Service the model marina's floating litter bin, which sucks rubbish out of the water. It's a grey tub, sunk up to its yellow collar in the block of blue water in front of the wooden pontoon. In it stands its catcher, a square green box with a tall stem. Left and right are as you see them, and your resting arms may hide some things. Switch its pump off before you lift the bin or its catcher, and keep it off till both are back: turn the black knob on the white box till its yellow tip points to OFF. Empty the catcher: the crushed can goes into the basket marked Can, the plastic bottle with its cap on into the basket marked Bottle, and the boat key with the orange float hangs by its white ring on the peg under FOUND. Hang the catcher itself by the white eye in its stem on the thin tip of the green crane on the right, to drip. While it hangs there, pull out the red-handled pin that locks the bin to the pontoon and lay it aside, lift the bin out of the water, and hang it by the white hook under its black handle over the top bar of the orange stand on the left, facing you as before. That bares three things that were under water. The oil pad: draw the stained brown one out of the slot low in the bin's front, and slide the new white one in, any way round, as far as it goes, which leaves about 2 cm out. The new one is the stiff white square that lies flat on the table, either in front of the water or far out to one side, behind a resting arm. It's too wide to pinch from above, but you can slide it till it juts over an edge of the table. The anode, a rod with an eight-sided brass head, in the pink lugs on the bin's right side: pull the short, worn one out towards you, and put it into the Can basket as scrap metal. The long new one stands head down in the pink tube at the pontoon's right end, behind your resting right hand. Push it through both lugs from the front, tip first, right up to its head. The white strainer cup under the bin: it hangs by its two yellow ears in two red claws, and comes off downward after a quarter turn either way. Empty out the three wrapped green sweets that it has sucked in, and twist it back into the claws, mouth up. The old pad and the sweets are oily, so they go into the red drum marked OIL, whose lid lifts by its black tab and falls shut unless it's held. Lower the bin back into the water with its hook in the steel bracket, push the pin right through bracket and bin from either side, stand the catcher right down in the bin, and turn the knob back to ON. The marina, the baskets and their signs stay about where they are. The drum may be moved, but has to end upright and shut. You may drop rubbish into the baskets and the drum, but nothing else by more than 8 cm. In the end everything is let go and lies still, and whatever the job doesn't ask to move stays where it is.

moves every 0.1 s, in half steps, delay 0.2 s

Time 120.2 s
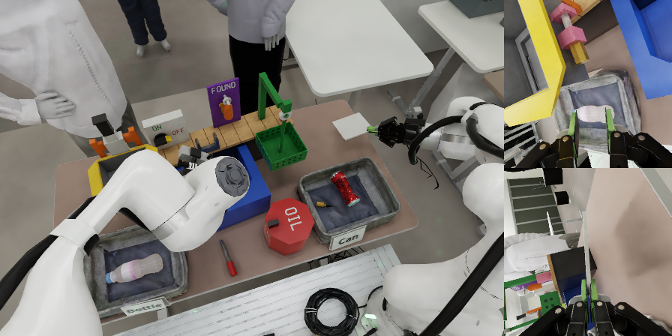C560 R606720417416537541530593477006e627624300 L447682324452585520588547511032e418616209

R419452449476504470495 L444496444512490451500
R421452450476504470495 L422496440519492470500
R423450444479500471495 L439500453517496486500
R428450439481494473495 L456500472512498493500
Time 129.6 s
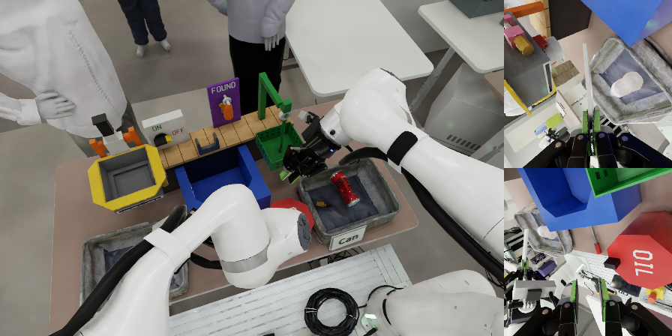C560 R527680345445578472580559506028e615618256 L456688312418554521544582463006e431617218

R584494548561468483500 L469508485542492556494
R586496546562468487500 L478508489529494542494
R588496549562466489500 L487506494519496527494
R565498536545474495500 L496498499510498509494
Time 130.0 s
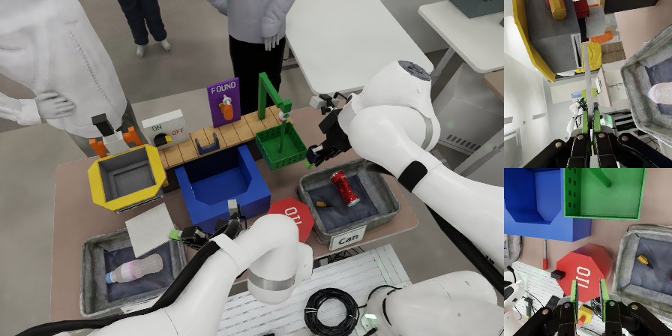C560 R547678358463593505579529554028e619621245 L449689308403505523504600496006e441621228

R541500523530482496500 L499496498
R516500511513492498500
hold
R497498497
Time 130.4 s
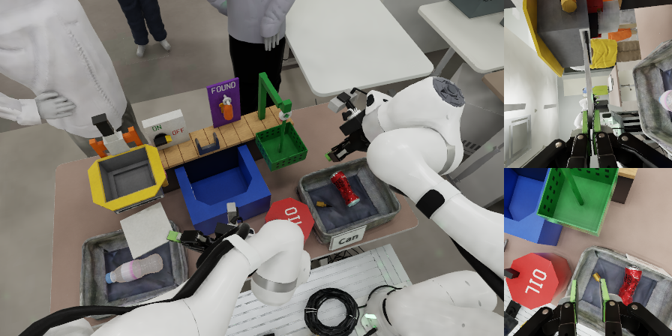C560 R558678364464591522571511569028e622624236 L449688308403499522500600501006e444623231

hold
hold
hold
hold
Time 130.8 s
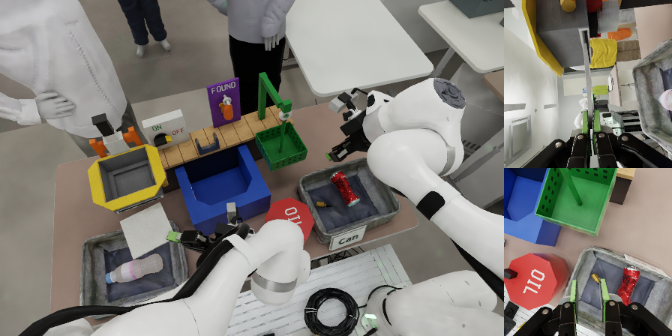C560 R557678363464591522571511569028e622624236 L449689308402500522500600500006e444623231

hold
L498502508
L496502513
L496500520
L496500520
L501500519499502502494
L503500518
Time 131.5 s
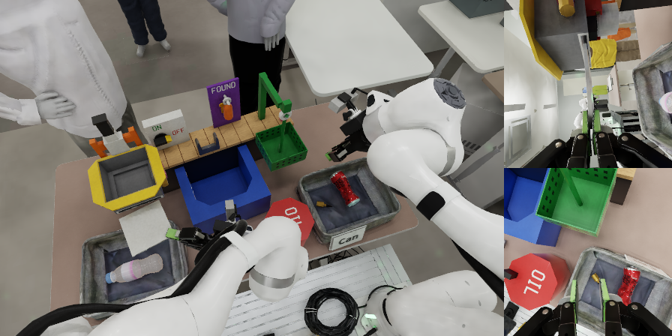C560 R557678363464591522571511569028e622624236 L448689310402500522500600500006e444623232

L503500511
L498500508500506500494
L491500508500512500494
L488500505500516500494
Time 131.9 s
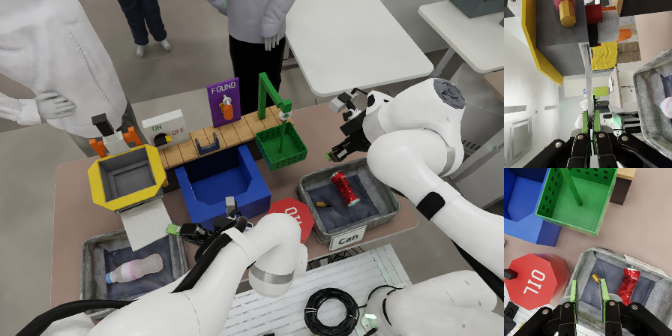C560 R557678363464591522571511569028e622624236 L448689313403499524499600500006e443623232

L487498502500516500494
L491500503500512500494
L495500503500506500494
hold
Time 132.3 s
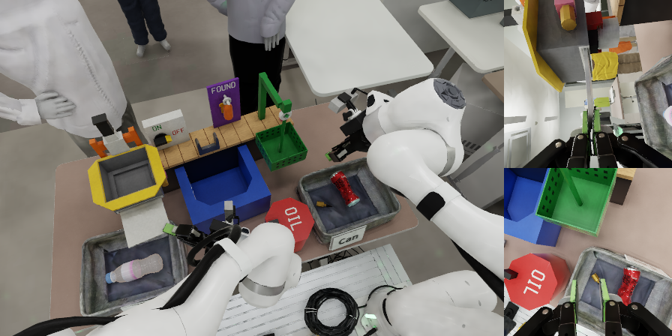C560 R557678363464591522571511569028e622624236 L445689313406499533499600500006e440621228

hold
L503500503
L503500503
hold
L490500526
L479500550
L483502543
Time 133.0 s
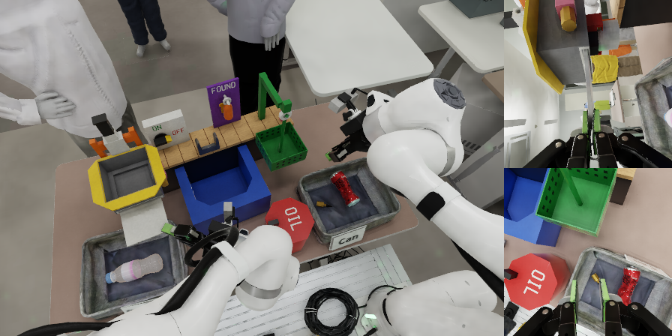C560 R557678363464591522571511569028e622624236 L444689314406499534499600500006e439620228

L488500534
L492498529
L485500537
L491502524
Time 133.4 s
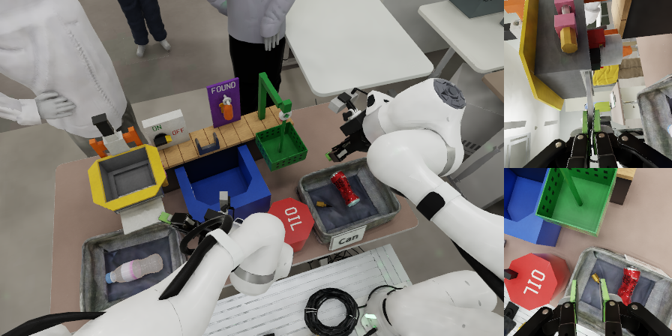C560 R557678363464591522571511569028e622624236 L441689323406499534499600500006e439621230

L495500515
L495500515
L492500521
L492500519
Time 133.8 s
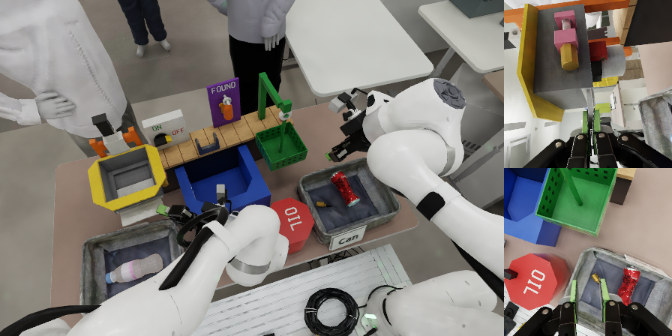C560 R557678363464591522571511569028e622624236 L439689327406499534499600500006e439622232

L496500513
L496500513
L494500515
L494500513
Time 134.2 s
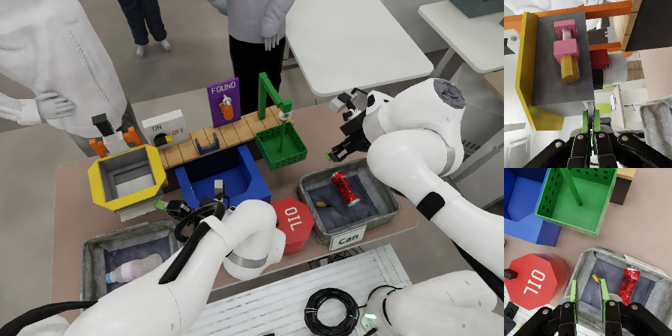C560 R557678363464591522571511569028e622624236 L437689330406499534499600500006e439622233

L498500506
L498500506
L498500506
L498500506
L498500506
L498500506
L498500506
L498500506
L500500506500500500518
L500500506500500500518
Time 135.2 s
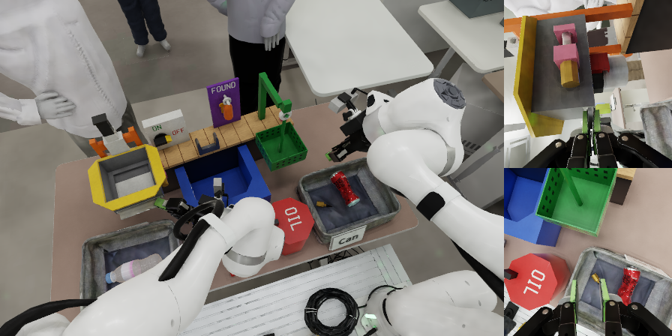C560 R557678363464591522571511569028e622624236 L437689331406500533499600500006e439622234

L499500504500500500517
L498500499500500500507
L519498493
L537500486
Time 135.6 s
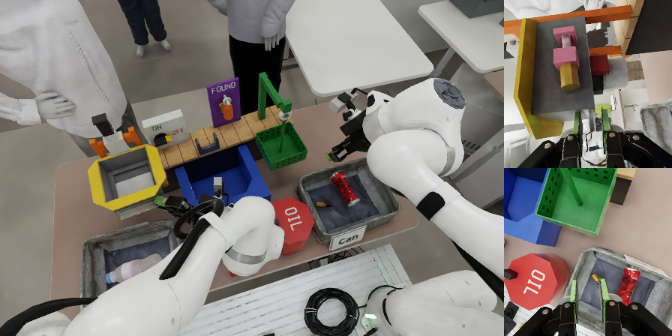C560 R557678363464591522571511569028e622624236 L437689332406500533499600500024e440622234

R482510484492496491500 L552486472505502483500
R462518468483492480500 L552472465511506464500
R437526452474486469500 L529444465516510440510
R428530448468484466500 L509436463517512428510
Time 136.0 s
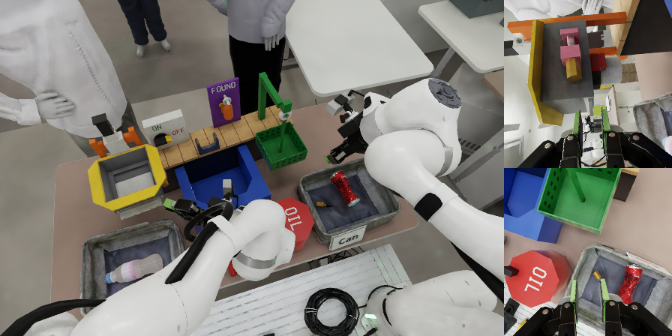C560 R555679360468593518570511570028e621623238 L445688329407506535508600503024e439622231

R425532443465486463500 L498442466516512425513
R425530444468486461500 L500446473516510425505
R427528445468484461505 L493446488513506427508
R427530445467484463505 L484442499511504426500
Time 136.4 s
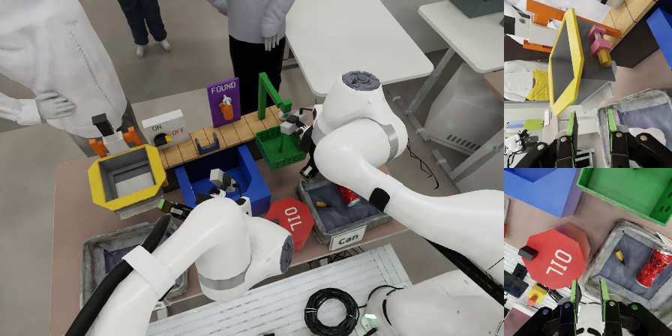C560 R538688346496599490564510576028e612618257 L449672322428551548563576514040e420616204

R426530447469486464505 L460446528501496434505
R424528446469488464500 L449450547492490441500
R427532445476494470500 L445454567493488454500
R428536448482498476500 L448454570499490462500
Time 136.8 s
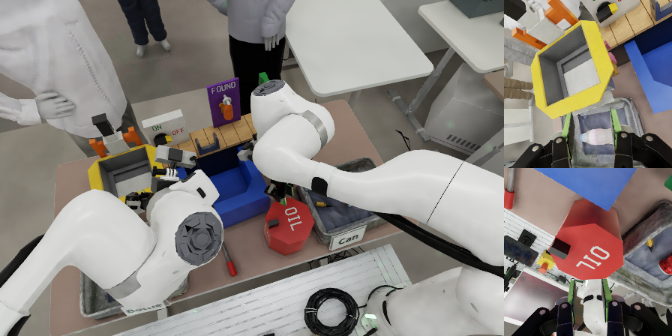C560 R522695332525592469558512581034e599619280 L440658327459578548591536520046e408618192

R432544447494506486500 L446454563515488471500
R433548445502514492500 L441450566527488479500
R438556448512522501500 L441452566547490491500
R441562447519528506500 L438452567556488500500
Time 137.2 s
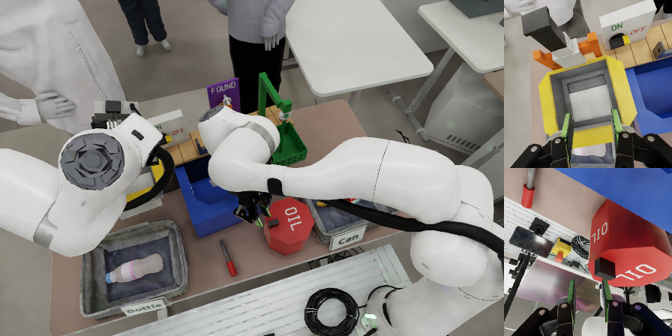C560 R507705321535586462563509577034e589624293 L427647342473580553595512530046e407618195

R443570446529534515500 L455470545548490501500
R447574445534538518500 L471482529531492501500
R453576449537542521500 L492490512513496500500
R448576449539542522500
